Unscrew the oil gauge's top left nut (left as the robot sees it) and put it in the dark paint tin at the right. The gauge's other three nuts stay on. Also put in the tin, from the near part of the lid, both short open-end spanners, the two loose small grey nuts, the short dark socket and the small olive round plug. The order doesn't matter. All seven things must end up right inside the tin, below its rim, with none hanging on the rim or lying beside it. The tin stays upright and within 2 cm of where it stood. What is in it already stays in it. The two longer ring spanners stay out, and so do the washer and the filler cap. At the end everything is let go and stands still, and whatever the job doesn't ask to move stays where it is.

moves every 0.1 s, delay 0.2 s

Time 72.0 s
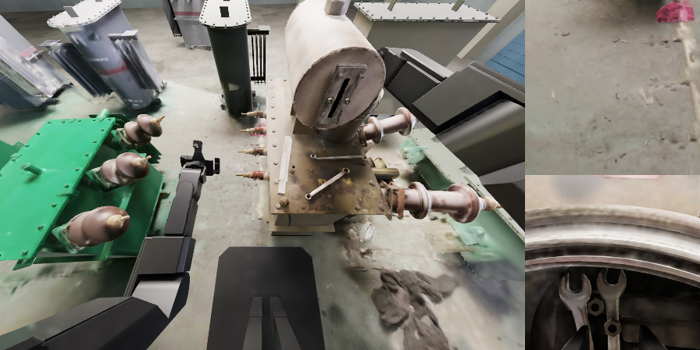C560 R588583393490590542599508507024e608532296 L438626348489555583599516503099e434601231

R516442483
R515449468504498501500
R513461455504497501500
R509482442503496500500
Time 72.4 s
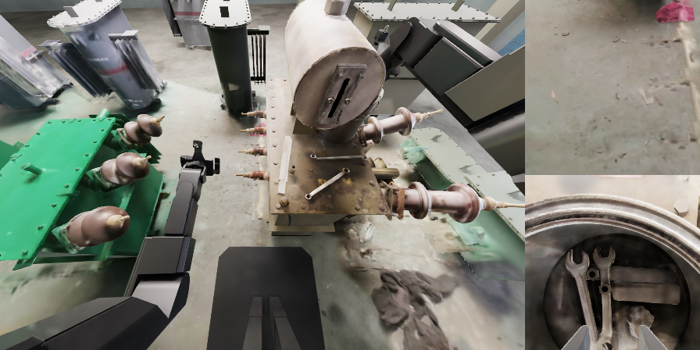C560 R591566387489590542599509507024e616527291 L438626348489555583599516503099e434601231

R505498438503495500500
R500505436502494500500
R501505437503495499500
R500509440504492499500
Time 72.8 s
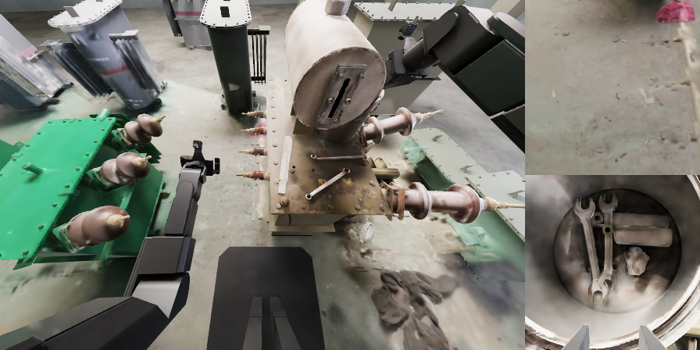C560 R594561367487589544599509511024e630527275 L438626348489555583599516503099e434601231

R499516440504488499500
R500525443505487499500
R500529445505486499500
R496535448504485499500
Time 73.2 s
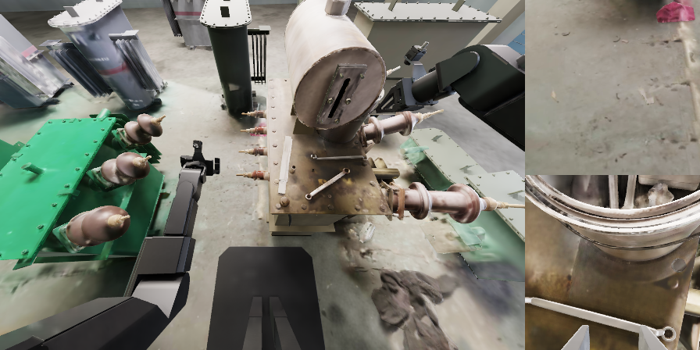C560 R592567347481586548597508524024e640528257 L438626348489555583599516503099e434601231

R492536453504485499500
R483538458503487498500
R477540461502489498500
R464536468501490499506
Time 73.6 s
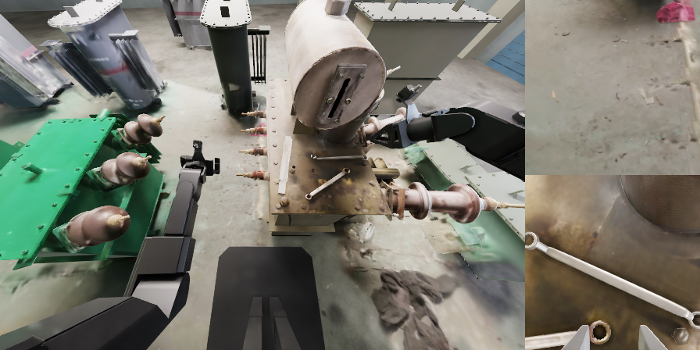C560 R587580331471581552590504544024e645526244 L438626348489555583599516503099e434601231

R457535473500492500506
R446530481501492502506e487542514
R441530482500492503500e482547516
R450526489500494503500
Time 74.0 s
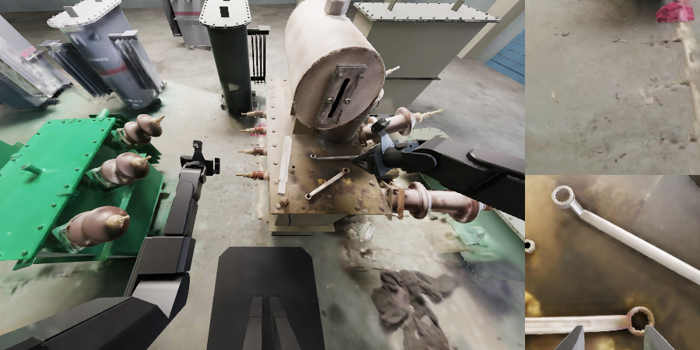C560 R576594321469580552584498554030e643532245 L438626348489555583599516503099e434601231

R461522497500495501500
R475522504
R484522510
R494516512
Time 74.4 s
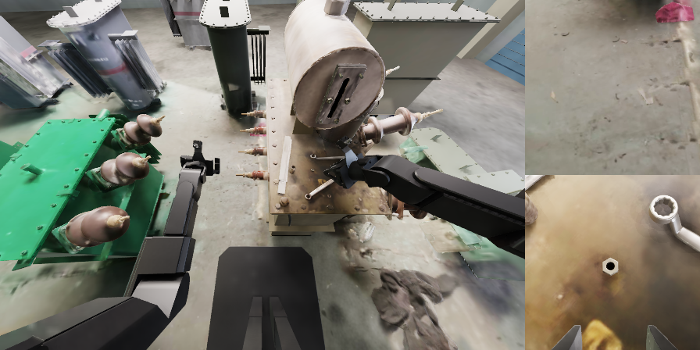C560 R558605318463579550580499561032e637547251 L438626348489555583599516503099e434601231

R497511510
R499504506
R500501503
R501499502
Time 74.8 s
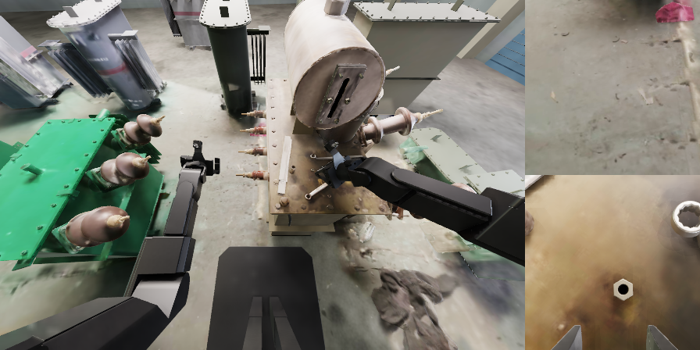C560 R554611322463579549580500560032e633552255 L438626348489555583599516503099e434601231

R501499502
R501499501
R501498501
R497501506
R494504511
R493505510
R494506508
